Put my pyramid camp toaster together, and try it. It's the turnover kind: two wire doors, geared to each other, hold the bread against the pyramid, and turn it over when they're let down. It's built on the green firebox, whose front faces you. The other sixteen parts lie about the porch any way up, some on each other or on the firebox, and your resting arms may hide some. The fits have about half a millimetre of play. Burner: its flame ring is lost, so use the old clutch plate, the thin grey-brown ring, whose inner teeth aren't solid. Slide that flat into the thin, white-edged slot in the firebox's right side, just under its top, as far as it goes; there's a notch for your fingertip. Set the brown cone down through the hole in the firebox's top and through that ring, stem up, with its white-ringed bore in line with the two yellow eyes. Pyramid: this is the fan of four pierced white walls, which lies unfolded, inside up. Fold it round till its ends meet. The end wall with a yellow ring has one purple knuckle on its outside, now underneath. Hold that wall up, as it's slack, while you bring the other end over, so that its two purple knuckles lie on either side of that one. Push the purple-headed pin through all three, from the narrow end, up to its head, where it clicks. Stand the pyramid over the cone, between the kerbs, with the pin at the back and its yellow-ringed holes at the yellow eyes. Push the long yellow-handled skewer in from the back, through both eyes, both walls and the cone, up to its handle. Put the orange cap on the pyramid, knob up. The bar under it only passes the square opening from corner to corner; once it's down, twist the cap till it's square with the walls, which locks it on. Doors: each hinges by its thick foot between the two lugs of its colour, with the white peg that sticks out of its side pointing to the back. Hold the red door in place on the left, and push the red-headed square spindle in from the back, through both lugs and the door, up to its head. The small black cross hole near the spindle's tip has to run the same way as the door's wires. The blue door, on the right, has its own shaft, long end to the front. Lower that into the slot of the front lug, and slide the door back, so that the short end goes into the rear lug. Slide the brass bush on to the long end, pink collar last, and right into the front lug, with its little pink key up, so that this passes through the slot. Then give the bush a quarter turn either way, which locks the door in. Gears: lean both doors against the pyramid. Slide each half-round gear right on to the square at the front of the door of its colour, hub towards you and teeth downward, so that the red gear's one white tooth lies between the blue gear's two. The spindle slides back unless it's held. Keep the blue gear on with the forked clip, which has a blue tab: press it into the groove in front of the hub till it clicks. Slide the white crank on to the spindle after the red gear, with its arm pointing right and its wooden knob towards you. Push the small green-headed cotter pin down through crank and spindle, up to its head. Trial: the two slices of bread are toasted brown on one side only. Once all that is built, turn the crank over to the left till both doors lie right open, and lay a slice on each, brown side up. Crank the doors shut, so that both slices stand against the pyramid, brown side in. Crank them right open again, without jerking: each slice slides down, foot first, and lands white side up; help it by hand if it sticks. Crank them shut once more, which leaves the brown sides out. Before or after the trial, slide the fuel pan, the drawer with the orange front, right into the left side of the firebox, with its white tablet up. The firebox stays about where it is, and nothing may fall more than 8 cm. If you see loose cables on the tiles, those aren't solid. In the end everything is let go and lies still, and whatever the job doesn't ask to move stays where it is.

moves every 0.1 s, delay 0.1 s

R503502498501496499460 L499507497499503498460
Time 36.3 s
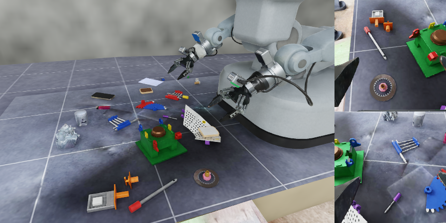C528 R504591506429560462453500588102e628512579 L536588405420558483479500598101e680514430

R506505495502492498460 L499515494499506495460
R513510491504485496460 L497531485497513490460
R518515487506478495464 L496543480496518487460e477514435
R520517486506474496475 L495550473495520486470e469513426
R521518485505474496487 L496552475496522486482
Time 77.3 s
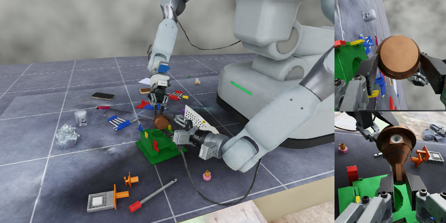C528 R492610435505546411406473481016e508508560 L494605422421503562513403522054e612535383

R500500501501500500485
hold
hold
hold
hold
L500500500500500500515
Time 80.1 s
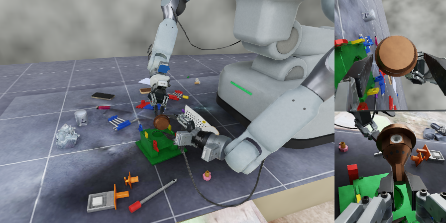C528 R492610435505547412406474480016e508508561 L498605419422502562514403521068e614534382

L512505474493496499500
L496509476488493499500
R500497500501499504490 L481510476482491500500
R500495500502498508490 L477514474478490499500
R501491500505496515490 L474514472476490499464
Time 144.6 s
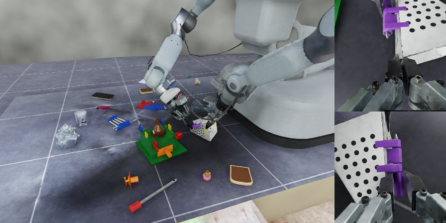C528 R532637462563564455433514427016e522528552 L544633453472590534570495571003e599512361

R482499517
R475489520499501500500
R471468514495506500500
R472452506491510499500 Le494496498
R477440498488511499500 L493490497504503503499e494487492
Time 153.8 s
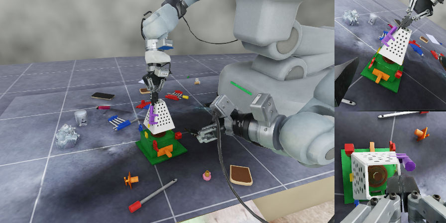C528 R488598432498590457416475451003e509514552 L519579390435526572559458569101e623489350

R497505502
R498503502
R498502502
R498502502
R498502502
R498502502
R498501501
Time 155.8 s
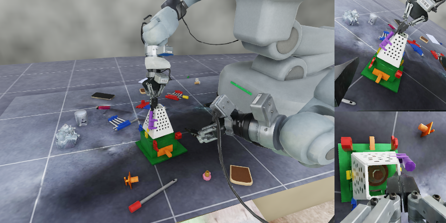C528 R487603432497591460418475449003e509515549 L519579390435526572559458569101e623489350

R501508500
R500508500e506508498
R500508500e506508498
R501505500
R500503501
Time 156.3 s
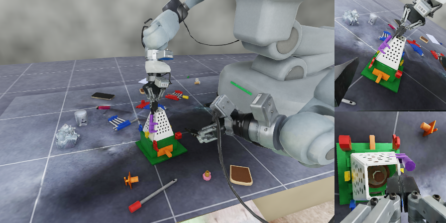C528 R487606432497591459418475449003e510517548 L519579390435526572559458569101e623489350

R500503502
R500500500
R500500500
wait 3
R500500501500500500514
R500500500500500500510
R500500500500500500507
hold
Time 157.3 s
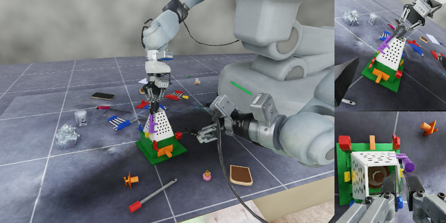C528 R487606432497591459418475449012e510517549 L519579390435526572559458569101e623489350

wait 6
R500494503
R501487506
R501476512
R503468515
R503475518500499499500
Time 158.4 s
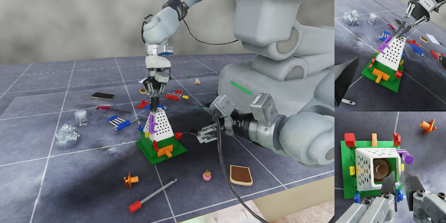C528 R487599437497592460418475449012e510514554 L519579390435526572559458569101e623489350

R505484519501498499500
R507493537503498498500
R510495553504498497500e512490539
R511496561505498497538e517488544
R513496558504498497538
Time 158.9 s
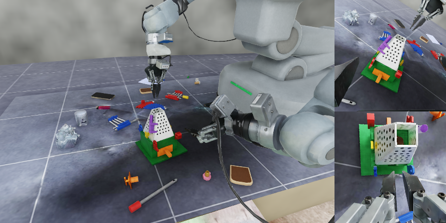C528 R489594459502594466418482446022e513507570 L519579390435526572559458569101e623489350

R512496558504498497528
R512497559504498496509
R512498559505497496500
R512498560505498497500
R512499559504498497500e524479533
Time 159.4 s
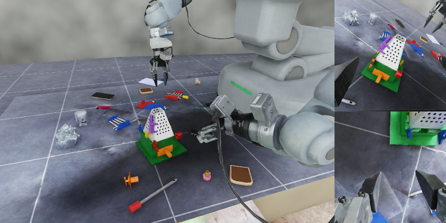C528 R493593489507596474419490442049e521497589 L519579390435526572559458569101e623489350

R513500560504498496500e525479530
R511500560505498496500
R511499560505498497500
R511500560505498497500
R512501561505498496500
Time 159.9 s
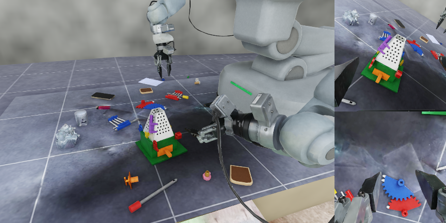C528 R498593520514597482421500438049e532484603 L519579390435526572559458569101e623489350

R512504561505498496500
R511506562505499496500
R511509562505499496500
R510512561505499496500
R510516562505499496500
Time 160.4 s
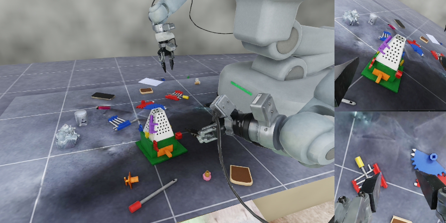C528 R503595551521597491424510436049e540473610 L519579390435526572559458569101e623489350

R510519561505499497500
R510526558505499497500
R510532554505499497500
R508544538503500497500
R506552525
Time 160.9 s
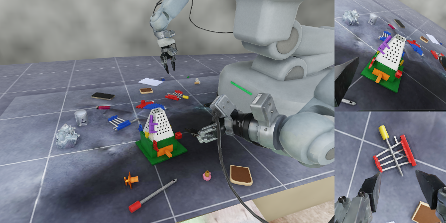C528 R506610577525597498426518435049e542473610 L519579390435526572559458569101e623489350

R505548513501500499500e496536491
R504540511e499532492
R501526504
R501516504
R500507504
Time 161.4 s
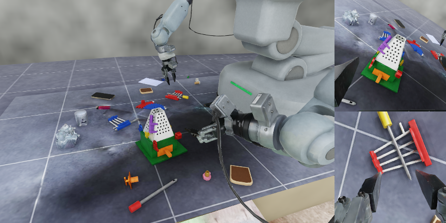C528 R506627580525597499426519435049e540485607 L519579390435526572559458569101e623489350

R502504501
R502501500
R502501500
hold
hold
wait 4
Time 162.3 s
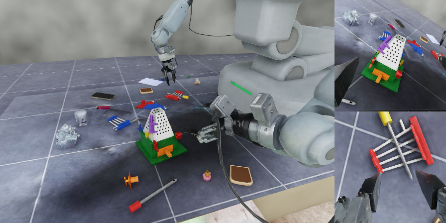C528 R507628581525597499426519435049e540485607 L519579390435526572559458569101e623489350

hold
R506504496499496501473
R512507492497492502473
R526513483494484504480
R533517479492479506494
R535515479493481504500
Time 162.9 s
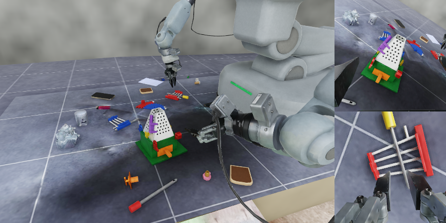C528 R514633576518598497440509420023e541485608 L519579390435526572559458569101e623489350

R528511483495486503500
R516506489496491503500
R511504493498495501500
R504501498
hold
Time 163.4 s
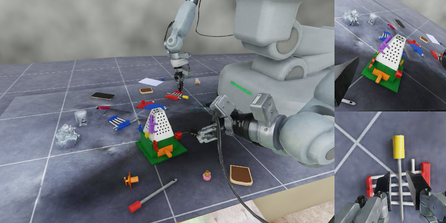C528 R522636572516599494453503412022e543484609 L519579390435526572559458569101e623489350

hold
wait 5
R499508500499500500500
R498514500498500499500
R498516502
R497512504499501500500
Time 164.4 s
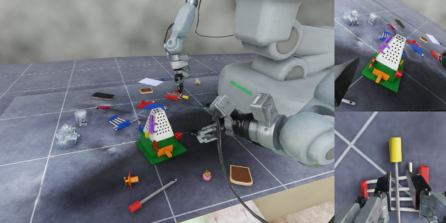C528 R522641571517598493453501411022e542487607 L519579390435526572559458569101e623489350

R499509502
R501508502
R502508501
R501506501
R500506502
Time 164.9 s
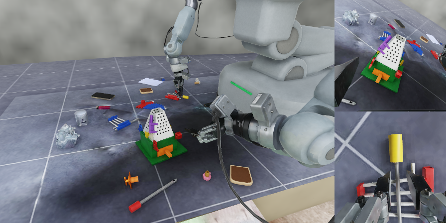C528 R522644571517598491453500412022e542491606 L519579390435526572559458569101e623489350

R501507501
R501505500
R501503501500500499478
R500501501500500500478
R499500502500500500488
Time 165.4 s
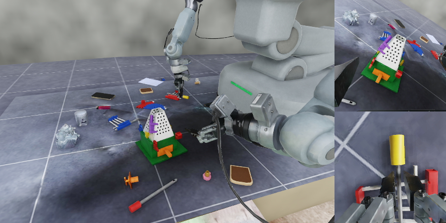C528 R522646571517598491453500412005e542493605 L519579390435526572559458569101e623489350

hold
hold
hold
hold
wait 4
L504508507502497496460
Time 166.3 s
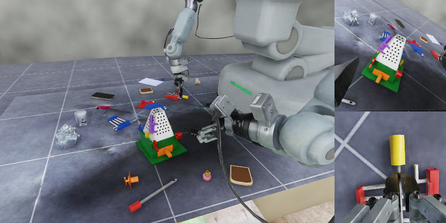C528 R522646571517598491453500412005e542493605 L519579390435526572559458569101e623490350

L508516515504495493460
L517531531509491489460
L520541540512488486462
L525546548514488485474
L524543546515487485486
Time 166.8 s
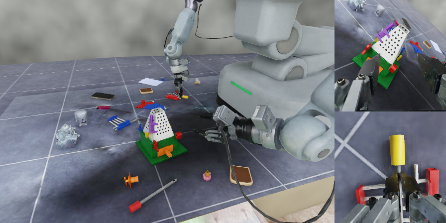C528 R522646571517598491453500412006e542493605 L524594401428528563537439570038e625495352

L524544545515486486500
L524544545515487486500
L523543543514487487500e512535523
L522543538513487488500e514536526
L518535530512488491500
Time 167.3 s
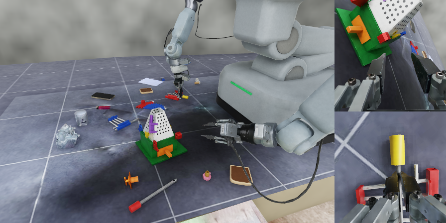C528 R522646571517598491453500412006e542493605 L534615422420531551504417556035e628509360

L515529524509491492500
L510519515506494495500
L506512510504496497500
R500493500 L503506504502498499500
R500486499 L501502502
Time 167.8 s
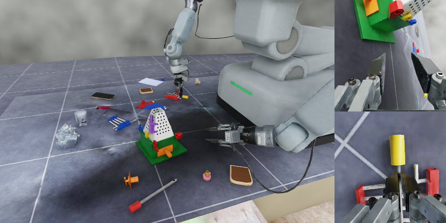C528 R522645572517598491453500412006e542491606 L538624429418532547492412547035e630518367

R500481496500501500496
R500478491500502500496
R502471471499511500496
R505466452497519500496
R509467439496521500496
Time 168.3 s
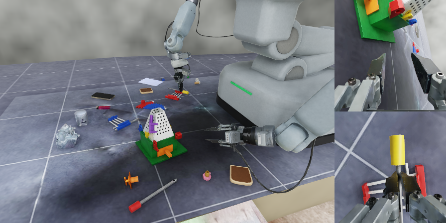C528 R522633563515598488439500421006e543484609 L538624430417532547492412547035e630518368

R511470438496522499496
R511474435496524498496
R511477436496524497496
R512482434495524496496
R511486432495525497496
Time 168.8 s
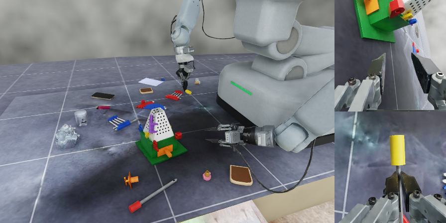C528 R527621533511597477410500456006e545486609 L538624430417532547492412547035e630518368

R511490432494525496496e510534492
R512493432494525495496e514540490
R510496434494526494496
R510497434494526494496
R510500435494526494496
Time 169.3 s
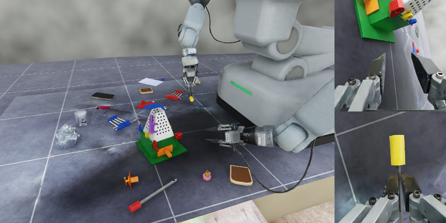C528 R531619500505594465400506502006e548503602 L538624430417532547492412547035e630518368

R511502435493525493496
R510506438494523493496
R509509439494523492496
R510512439493523491496
R510514439493524490496
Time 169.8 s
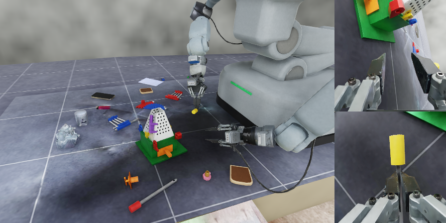C528 R536621466499588453413522544006e551524586 L538624430417532547492412547035e630518368

R509518442493524490496e520537459
R509519444493523490496e514530459
R507520457495517492496
R507516463495514493496
R503513478498510495496
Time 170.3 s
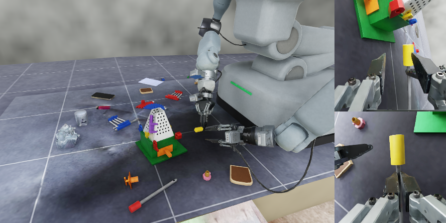C528 R540629440493583444438541567006e561539569 L538624430417532547492412547035e630518368

R503508486499506497496e497505488
R500504494499503499496e492500496
R500501498
hold
hold
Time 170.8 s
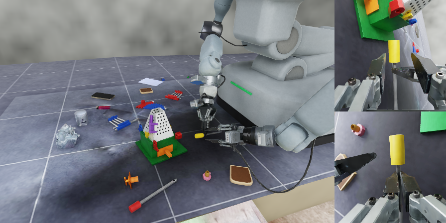C528 R541631437492582444443543570006e562541565 L538624430417532547492412547035e630519368

R501499499
R501499499
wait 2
L494504503501499500500
L490508506
L489508507501499499500
L491506503
L492504502
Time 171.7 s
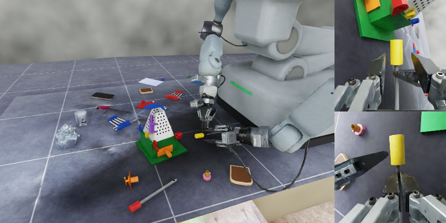C528 R541631437492582443443543570006e562541565 L535627432417532546491411545035e629522370

L492503502
L492502502
L494502502
L494502502
L493502503
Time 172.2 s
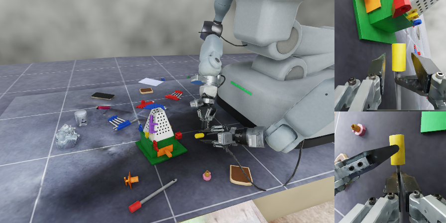C528 R541631437493582443443543570006e562541565 L532628433417532546491411545035e627523372

L495501502500500501466
L497500500500500501466
L499501498500500500477
L499500499500500500484
L499500499500500500484
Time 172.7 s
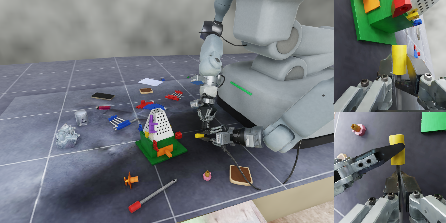C528 R541631437493582443443543570006e562541565 L531628434417531546491411545018e626524373

L499500499500500500484
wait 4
R500500500500500500517
R500500500500500500517
R500500500500500500514
R500500500500500500505
hold
hold
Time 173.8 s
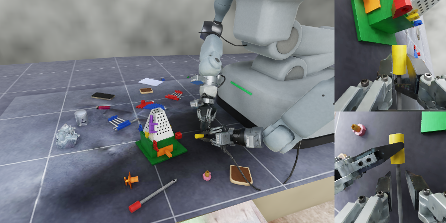C528 R541631437493582443443543570021e562540566 L531628434417531546491411545018e626524373

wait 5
R501495503
R501490507
R502481514
R502474518e491487523
R497475517499497501500e483483525
R491478515497494503500
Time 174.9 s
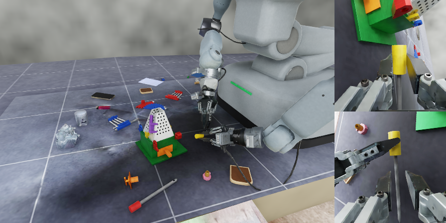C528 R541623443493582443442543569021e558535574 L531628434417531546491411545018e627523372

R474477522493488506500 L501496489499500499490
R462475530490483510500 L503492477
R450475538489482513540 L502486457498500497490
R454475536488482512540e470453533 L500482447497500496490
R453477538489483513540 L481481446496500496490
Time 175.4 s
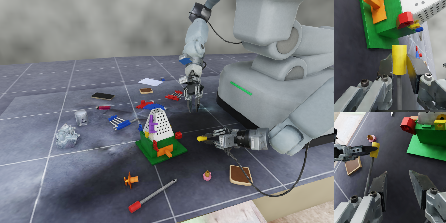C528 R525609456500568427419543540051e545518590 L532624419418536545487413547018e627517366

R451479538489483514540 L467483455497500495490
R452478538489484515539 L453482461497500496490e493489491
R450479539489486516526 L450485462497500496490e491495495
R450479539488487516511 L446488465497499496490
R448479539487488516500 L445492466495499495490
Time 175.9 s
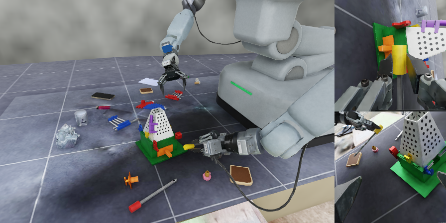C528 R503595473509549413403525504101e538504597 L512618399423547543479417552018e622510360

R448480540487489516500 L442494473495499494490
R449481539488491516500 L439496477495499494490
R458485531490493514500e496512490 L437499485495500494490
R464488525492496511500e497514489 L437501490495500494490
R476493516495498507500 L437503496496499494490e455520520
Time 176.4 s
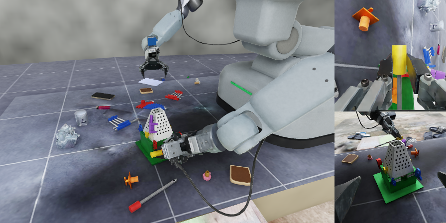C528 R483584488515532406401498483101e535505595 L482618390430560539469425558018e604514362

R484497512497499504500 L438505499496499495490e452520525
R491497505 L438507503497499496490
R495500502 L439508504496499495490
R498500501 L450512516496499495490
R498499500e506506499 L460514529496499495490
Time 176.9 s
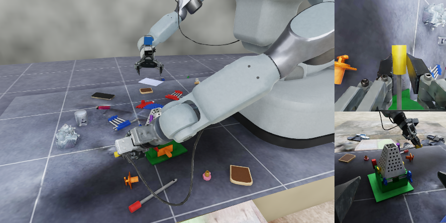C528 R480584491515530406402495482101e534508592 L452620395435567535462431562018e580521374

R498499500e507507499 L477515533497500495490
L485511531498500497490
L492508518
L496506513499500498490
L499504504
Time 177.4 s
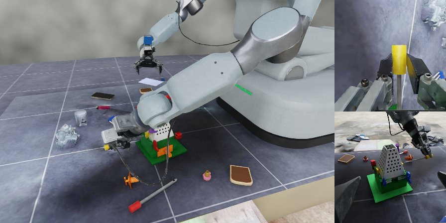C528 R479583491515529406402494482101e535509592 L444625408439572532459436564018e568523385

L500502500
L501502499
L501502500
L501502501
L502502501
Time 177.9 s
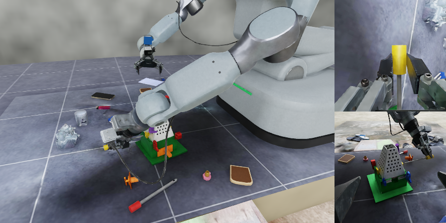C528 R479583491515530406402494482101e535509592 L443626408439572532458436565018e567523385

L502502500
L501501500
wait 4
L503502502501499501490
L504502504
L507502505
L506500504
L506499504
L507500504
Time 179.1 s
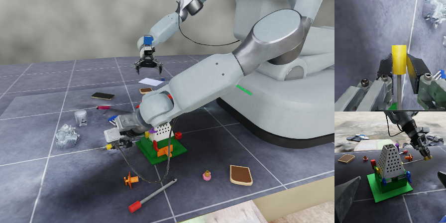C528 R479583491515530406402494482101e535509592 L446626410438572532458435564018e570524384

L507499505
L507500504
L507501505
L507501504
L508500505
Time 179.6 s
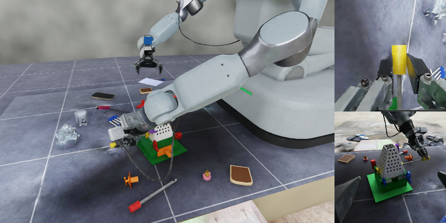C528 R479583491515530406402494482101e535509592 L449626412438572532458435564018e574525382

L508500504
L507500504
L506501504
L506501504
L507502505e503498496
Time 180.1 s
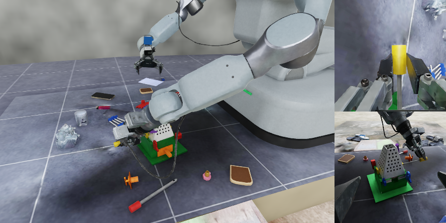C528 R479583491515530406402494482101e535509592 L452626414438571532458435564018e577525381

L505502504e501497496
L506502505
L507501504
L508501505
L508501505
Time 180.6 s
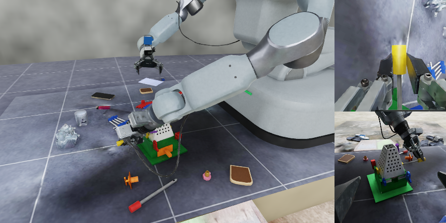C528 R479583491515530406402494482101e535509592 L454626416438571532458435564018e578525379

L508501505
L508501505
L509501506
L508501505
L508501505501500499508
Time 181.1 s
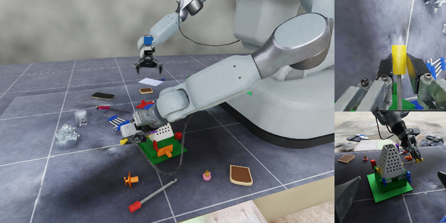C528 R479583491515530406402494482101e535509592 L457626418438571532459435564018e581525378

L508501505
L509501506
L509501506
L509501507
L509501507
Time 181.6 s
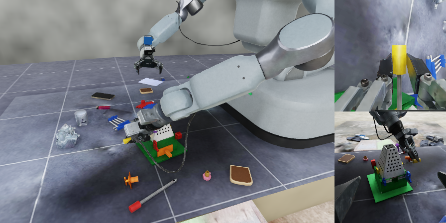C528 R479583491515530406402494482101e535509592 L460626419438571532458435563018e583525377

L509501507
L508502506
L508502506501502498500
L509502506502504497500
L509501506502504496500
